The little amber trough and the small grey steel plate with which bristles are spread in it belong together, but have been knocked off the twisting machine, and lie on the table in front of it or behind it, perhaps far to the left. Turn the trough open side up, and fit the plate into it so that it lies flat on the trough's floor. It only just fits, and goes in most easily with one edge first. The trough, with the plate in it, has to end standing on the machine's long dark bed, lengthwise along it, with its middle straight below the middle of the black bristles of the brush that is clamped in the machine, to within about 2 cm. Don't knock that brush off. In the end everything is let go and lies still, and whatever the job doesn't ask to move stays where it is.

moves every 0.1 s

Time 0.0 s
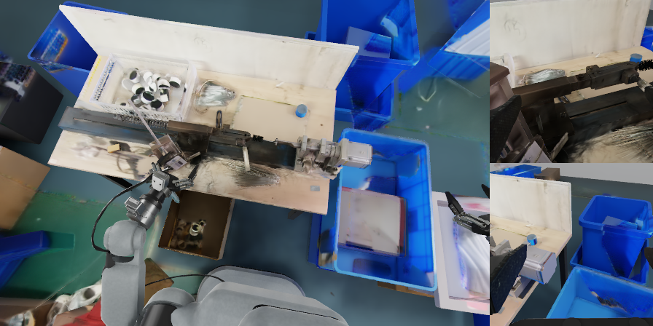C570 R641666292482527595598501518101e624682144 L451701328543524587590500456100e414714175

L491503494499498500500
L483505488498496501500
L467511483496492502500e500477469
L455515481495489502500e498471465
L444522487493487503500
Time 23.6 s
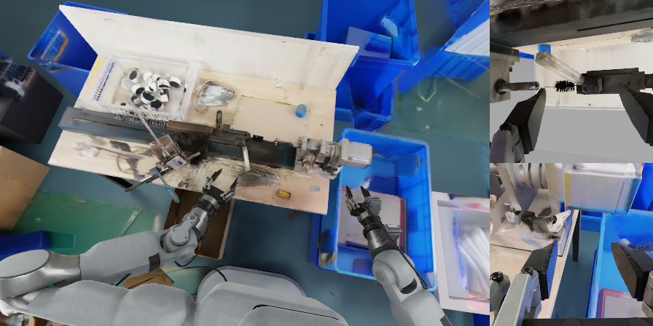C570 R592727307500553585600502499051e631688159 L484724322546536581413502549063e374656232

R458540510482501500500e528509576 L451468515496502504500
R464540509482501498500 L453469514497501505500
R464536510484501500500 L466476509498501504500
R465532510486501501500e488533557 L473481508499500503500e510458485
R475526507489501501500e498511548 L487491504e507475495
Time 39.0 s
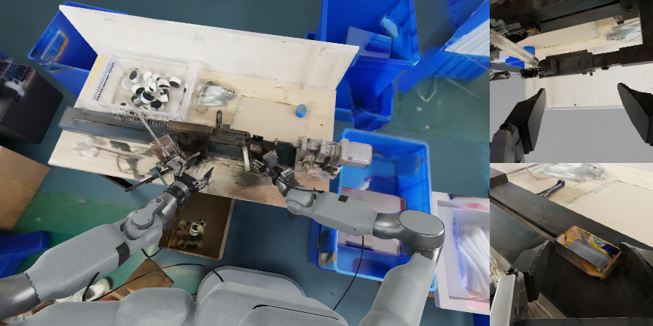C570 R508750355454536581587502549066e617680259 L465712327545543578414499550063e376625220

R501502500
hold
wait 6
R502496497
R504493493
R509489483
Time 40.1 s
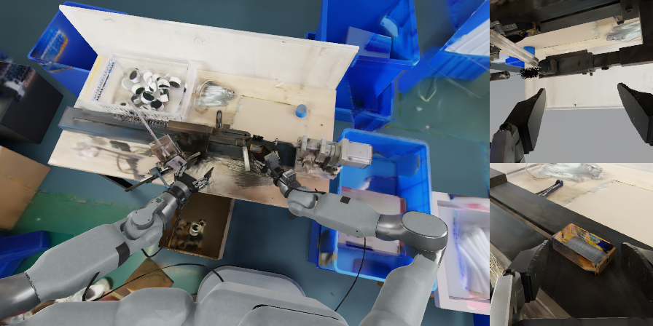C570 R510749353454536581587501549067e619679256 L465712327545543578414499550063e376625220

R513487474
R518486464
R519483458
R515485463e525496470
R509487472e519500474
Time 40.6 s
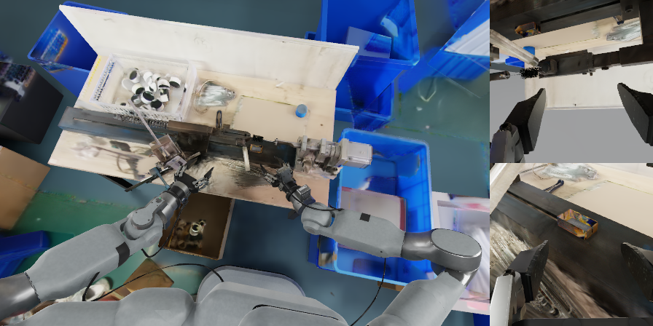C570 R520742337454536581587501549067e631674245 L465712327545543578414499550063e376625220

R503493485
R499497494
R499499499
R499500499
hold
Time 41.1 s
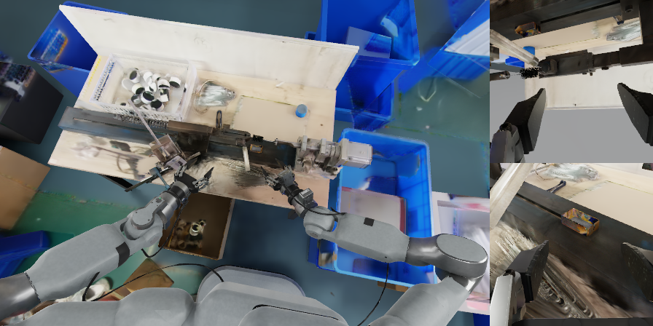C570 R521741335454536581587501549067e633674242 L465712327545543578414499550063e376625220

hold
hold
hold
hold
hold
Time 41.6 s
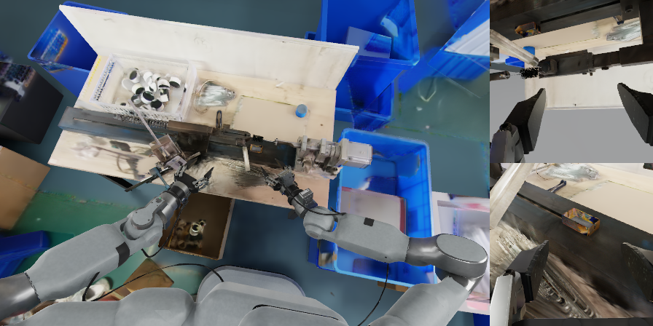C570 R520741335454536581587501549067e633675242 L465712327545543578414499550063e376625220

hold
hold
hold
hold
hold
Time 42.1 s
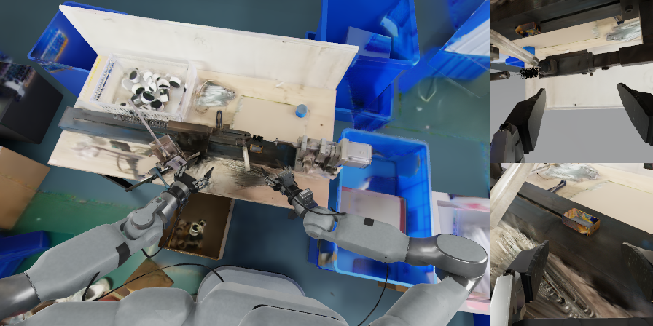C570 R520741335454536581587501549067e633675242 L465712327545543578414499550063e376625220

done
